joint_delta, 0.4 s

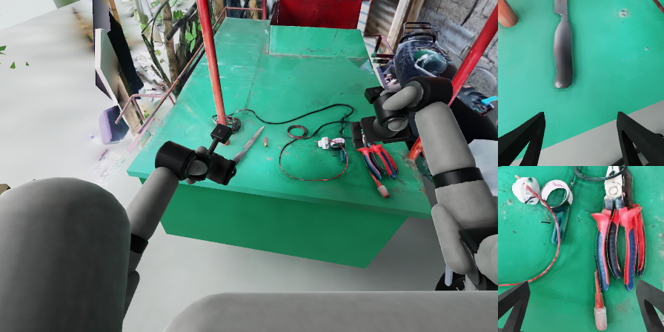R joints -17 21 2 -108 37 89 19, 588 -278 141, 49 -11 -87, 5 -99 15, 89. L joints -1 29 -12 -122 13 63 -18, 558 130 63, 57 -36 -74, -53 -85 0, 61. Torso joints 648. Base. Camera 66 58 578, 70 0 -72, 0 -100 -1

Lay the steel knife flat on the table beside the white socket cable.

L500500500500500500500499 B517488506
